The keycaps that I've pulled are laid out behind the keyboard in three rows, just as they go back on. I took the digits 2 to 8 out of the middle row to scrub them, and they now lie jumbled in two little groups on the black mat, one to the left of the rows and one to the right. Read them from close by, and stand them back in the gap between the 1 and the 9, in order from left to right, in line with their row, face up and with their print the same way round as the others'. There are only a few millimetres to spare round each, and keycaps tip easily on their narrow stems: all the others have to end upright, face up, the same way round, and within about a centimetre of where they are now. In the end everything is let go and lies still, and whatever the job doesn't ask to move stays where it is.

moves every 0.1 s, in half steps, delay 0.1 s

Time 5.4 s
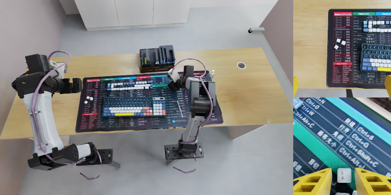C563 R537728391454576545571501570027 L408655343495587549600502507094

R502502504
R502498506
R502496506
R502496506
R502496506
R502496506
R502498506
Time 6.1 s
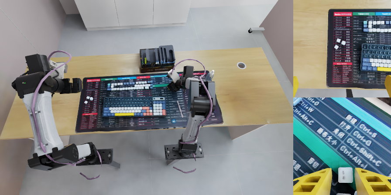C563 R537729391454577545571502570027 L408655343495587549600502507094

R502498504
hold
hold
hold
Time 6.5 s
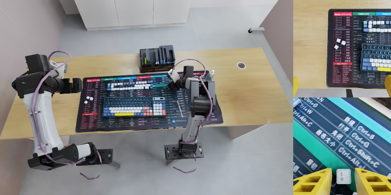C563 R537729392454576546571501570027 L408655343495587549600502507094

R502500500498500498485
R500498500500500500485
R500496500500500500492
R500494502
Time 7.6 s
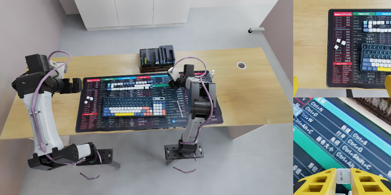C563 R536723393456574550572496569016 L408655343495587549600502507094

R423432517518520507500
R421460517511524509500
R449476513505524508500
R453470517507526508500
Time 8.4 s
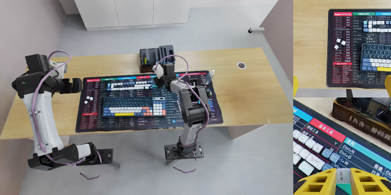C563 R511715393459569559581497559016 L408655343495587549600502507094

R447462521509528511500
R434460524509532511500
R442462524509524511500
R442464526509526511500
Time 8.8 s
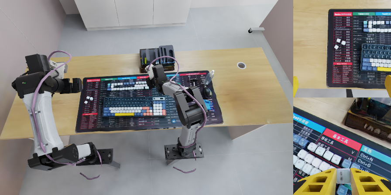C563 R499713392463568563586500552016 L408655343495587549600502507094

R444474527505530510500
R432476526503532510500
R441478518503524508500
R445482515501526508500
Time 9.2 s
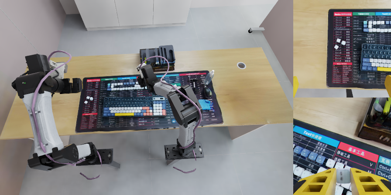C563 R487711393466566566590503544016 L408655343495587549600502507094

R447486513499530508500
R435488514497532508500
R447488511500526506500
R447490507498526504500
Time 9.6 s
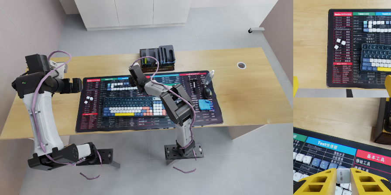C563 R476710393469566568593507535016 L408655343495587549600502507094

R449492509498530504500
R435492512498532504500
R449494507498526504500
R452506501496526500500
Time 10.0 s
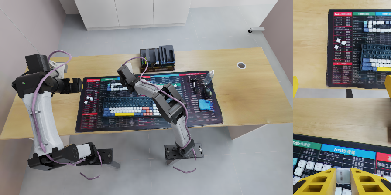C563 R464709393474567570596510526016 L408655343495587549600502507094

R456516503494530498500
R445520507494532496500
R460518501494526496500
R488532495495520492500
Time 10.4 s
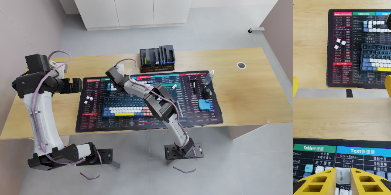C563 R452712393480569570598512516016 L408655343495587549600502507094

R514538497493516490500
R518542503495514488500
R514538507497512490500
R511528509499510490500
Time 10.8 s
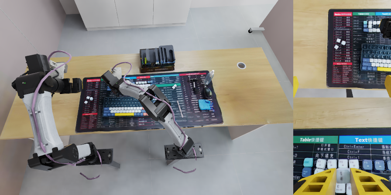C563 R451718390486573567599509511016 L408655343495587549600502507094

R507516508501508492500
R507508508502508494500
R507506508502506494500
R510510507502506494500
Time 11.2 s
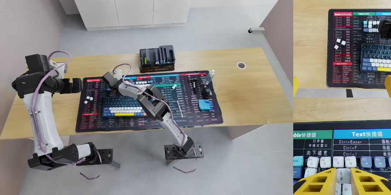C563 R452722390490575565599506508016 L408655343495587549600502507094

R510512505501504492500
R510514503501504492500
R510510505502504494500
R508506506502504494500
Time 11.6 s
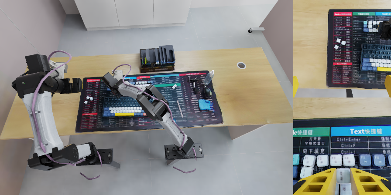C563 R452724390491576564600505508016 L408655343495587549600502507094

R506504506504504494500
R506504506504504496500
R506502506504504496500
R506502506504504496500
R506502506
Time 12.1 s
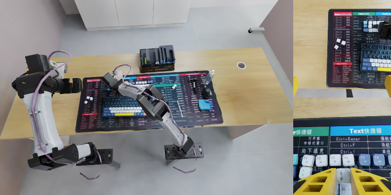C563 R453724390492576565600505507016 L408655343495587549600502507094

R504502504
R500498504
R498496504
R498496502
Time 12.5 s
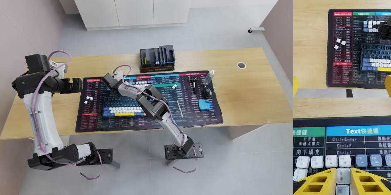C563 R454725390494575566600502506016 L408655343495587549600502507094

R496496502
R496496502
R496496502
R498496502
R498496502
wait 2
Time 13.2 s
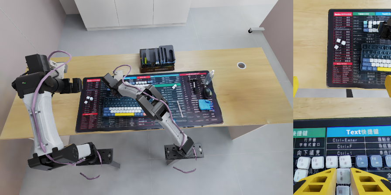C563 R453725390494575566600503506016 L408655343495587549600502507094

hold
R500504500498500500500
R500510500
R500512498496500498500
R502520496
R504524496494500496500
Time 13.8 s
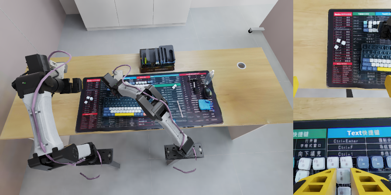C563 R453725391494575566600503506016 L408655343495587549600502507094

R506522494494500496500
R506518494496500496500
R504512494
R504510496
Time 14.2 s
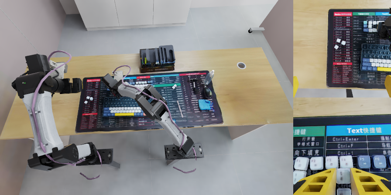C563 R453727390494575566600502506016 L408655343495587549600502507094

R504510496
R504510496
R504508496
R504506496
R504504496
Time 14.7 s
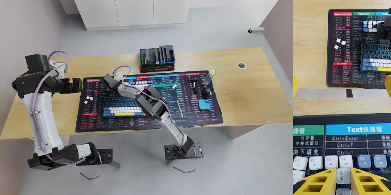C563 R453728390495576565600502506016 L408655343495587549600502507094

R504504496
R502504496
R502502498
hold
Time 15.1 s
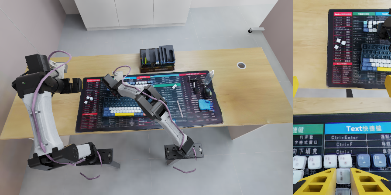C563 R453728390495576565600501506016 L408655343495587549600502507094

hold
hold
hold
R500498500500498500514
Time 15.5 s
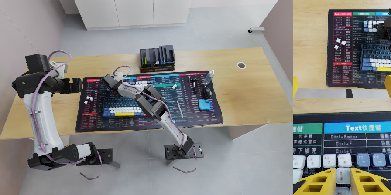C563 R454728390495576565600501506016 L408655343495587549600502507094

R500496500500498500505
R498484502502498502500
R498472502504500504500
R496458504506500506500
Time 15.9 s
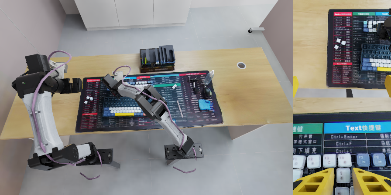C563 R454728390495576565600501506021 L408655343495587549600502507094

R494440506507500510500
R505408508513504515508
R519376511517510521508
R549380513519520521505
R573396517517530519500
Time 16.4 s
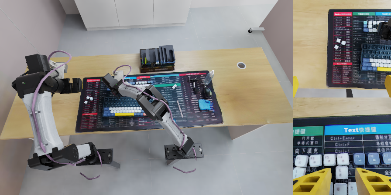C563 R455723389494575566600504505028 L408655343495587549600502507094

R585430519515536515500
R597454522511540513500
R599462518511540511500
R595456516513538511500
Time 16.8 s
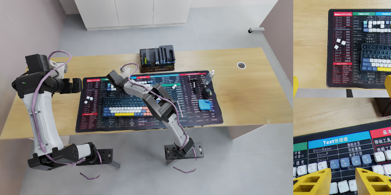C563 R466717390502573569599508489028 L408655343495587549600502507094

R593446518515538513500
R595444520515540513500
R595446520515538513500
R599452516513538511500
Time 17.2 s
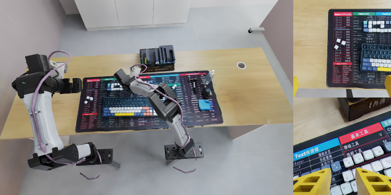C563 R480716392512572569596510472028 L408655343495587549600502507094

R604458511513538509500
R600460508512538507500
R602462508512538507500
R604462507512538505500
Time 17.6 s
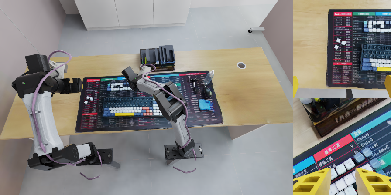C563 R494715394523571567589514456028 L408655343495587549600502507094

R608466505510538505500
R608466503510538503500
R608466503510538503500
R608468499510538503500
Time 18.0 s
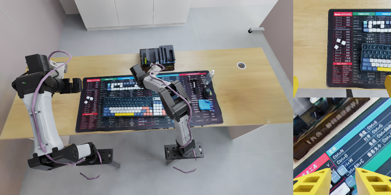C563 R509715395533570563579516441028 L408655343495587549600502507094

R578466497508528501500
R578468497508528501500
R584468497508530501500
R598466498510534501500
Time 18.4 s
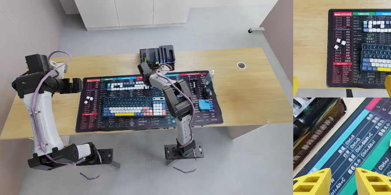C563 R521715396542570558569517430028 L408655343495587549600502507094

R580466497508526501500
R581476493506526498500
R581488491502526496500
R587498489500528496500
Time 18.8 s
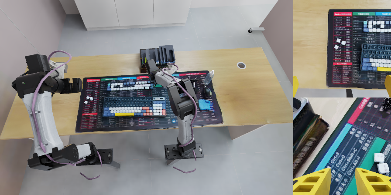C563 R533714397549570552559518421028 L408655343495587549600502507094

R571496490500524494500
R553512485495516492500
R533526480491510491500
R525538478487506491500
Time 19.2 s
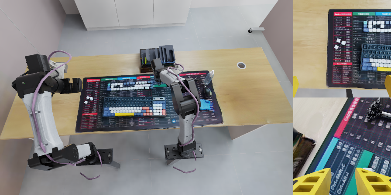C563 R542715396555569547550518415028 L408655343495587549600502507094

R528540476487506491500
R527534478487506491500
R525522482490506493500
R523516483492506494500
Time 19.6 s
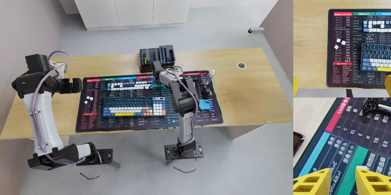C563 R542721394556571543550512414028 L408655343495587549600502507094

R523514481492504494500
R521518479492504494500
R521520479490504493500
R521518481490504493500
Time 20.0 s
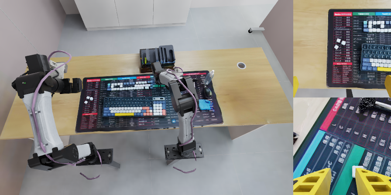C563 R543722393557571541550510414028 L408655343495587549600502507094

R519512485492504494500
R519506487494504494500
R519504489496504494500
R519502489496504494500
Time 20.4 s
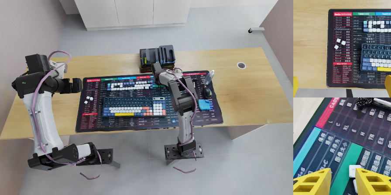C563 R544724392558572539550508413028 L408655343495587549600502507094

R519502489496504494500
R517502489496504494500
R517502489496502496500
R511502491
R506500494
R500496500
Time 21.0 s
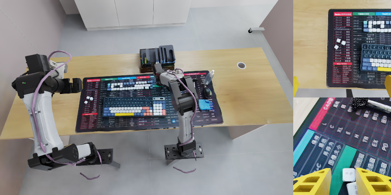C563 R546725391559571537548505413028 L408655343495587549600502507094

R498494502
R498496502
R498496502
R498496502
R498496502
R498496502
R498496502
R498496502
R498496502
R500496502
R500496502
R500496502
R498496502
R498496502
R498496502
R500504500
R502510498498502500500
R502514498
R502518496496500498500
R504524494494500498500
R504530494492500497500
R504530494492500497500
R504528494492502497500
R504528494494502498500
R504528494494502498500
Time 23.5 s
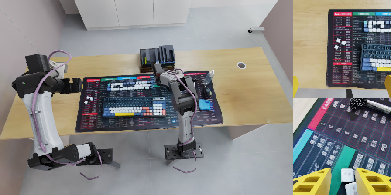C563 R546726391560571537549504413028 L408655343495587549600502507094

R504526494494502498500
R504526494494502498500
R504522496
R502512498
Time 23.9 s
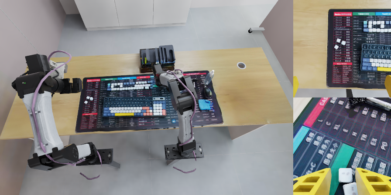C563 R546728390560572535549502413028 L408655343495587549600502507094

hold
R502496502
hold
hold
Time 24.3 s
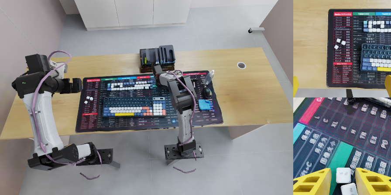C563 R546729390561572534548501412028 L408655343495587549600502507094

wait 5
R498496502500498500483
R498496502500498500483
R498494502502498500491
R500494502
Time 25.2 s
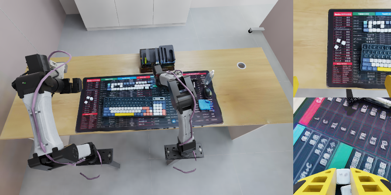C563 R547729390561572534548501412016 L408655343495587549600502507094

R498482504506500502500
R497470508508500503500
R495452510514500505507
R495432514518498505500
R485406517526492508500
R475390518530484508500
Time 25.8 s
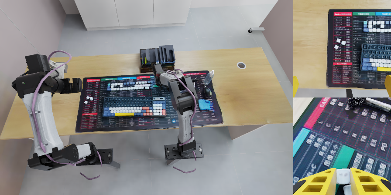C563 R546725391560571537548505412016 L408655343495587549600502507094

R457416513524468506500
R443450508514456501500
R428480505506444496500
R419492509502440496500
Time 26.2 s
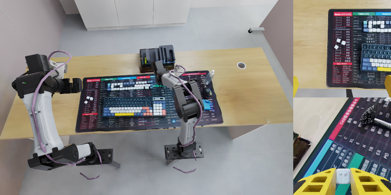C563 R543713392554566551558515420016 L408655343495587549600502507094

R417486511506436498500
R417474517510436501500
R415470517512434501500
R411468520512434501500
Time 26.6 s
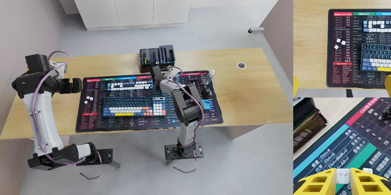C563 R534715392542566563578510438016 L408655343495587549600502507094

R409470518512434501500
R407470514510432501500
R407468512512432501500
R407466510512432501500
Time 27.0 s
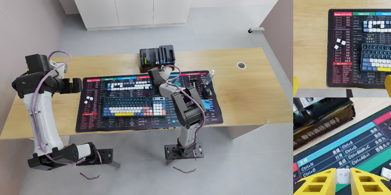C563 R524714393525565572592508461016 L408655343495587549600502507094

R407466510514430499500
R405466508514430499500
R405466506514430499500
R404464504514430501500
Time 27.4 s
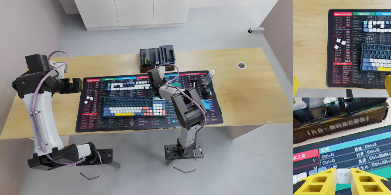C563 R515713394506564577599505488016 L408655343495587549600502507094

R404464502514430501500
R402464500514428501500
R402466498514428499500
R400466500514428499500
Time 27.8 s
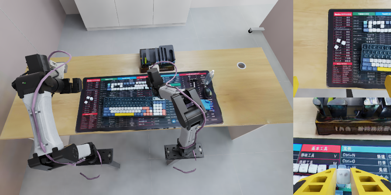C563 R506712394486563576599503516016 L408655343495587549600502507094

R400464502514428499500
R398466504514428501500
R400478498512428499500
R402488490508428497500
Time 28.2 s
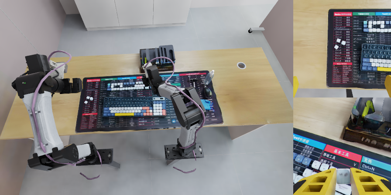C563 R496709395467561572590499543016 L408655343495587549600502507094

R405492486506428496500
R405492484506426496500
R407492482506426496500
R407496478506426496500
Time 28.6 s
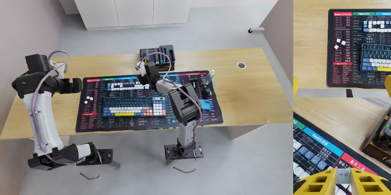C563 R486708397451561562575494566016 L408655343495587549600502507094

R407498474504426496500
R410498470502426496500
R410498468502426498500
R414500467502426498500
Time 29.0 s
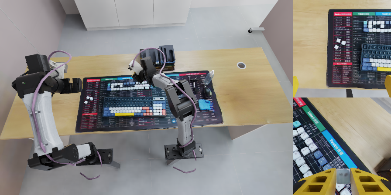C563 R476708398438563547553489584016 L408655343495587549600502507094

R414504463500426498500
R416506461500426498500
R419518457496428498500
R423528453492428497500
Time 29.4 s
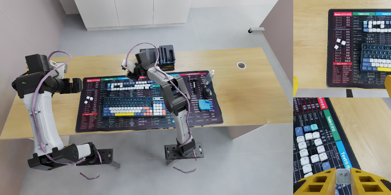C563 R466707399430565529526485595016 L408655343495587549600502507094

R443548446486442497500
R464560442480456497500
R480562439478470499500
R483548453482476503500
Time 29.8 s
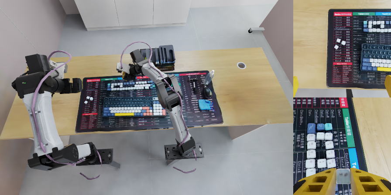C563 R459714396429570512504488599016 L408655343495587549600502507094

R478532463486480505500
R476518468490482507500
R478512471491484509500
R478512469491486509500
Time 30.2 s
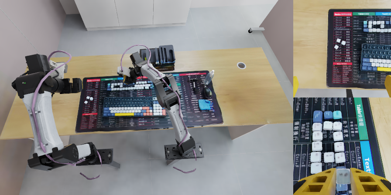C563 R460720394432573505500493600016 L408655343495587549600502507094

R480514469489488509500
R480520467487488509500
R482524465487488509500
R482522465487488509500
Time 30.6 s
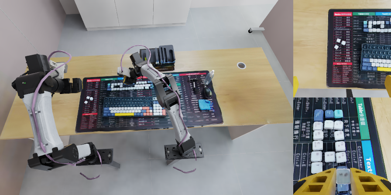C563 R460721394432573505500493600016 L408655343495587549600502507094

R482518467487488509500
R480514469489488509500
R480512469489488509500
R480510469489488509500
